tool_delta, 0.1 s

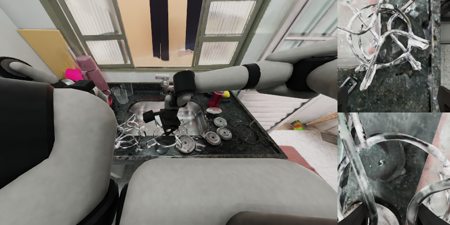R -9 382 251, -17 97 -17, -27 12 96, 42. L -297 271 256, 43 90 -1, 0 0 -100, 80. Base. Camera 488, 1 72 69, 100 -1 0

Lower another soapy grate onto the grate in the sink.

R500499500500500500458 L500500500500500500500 B500500500
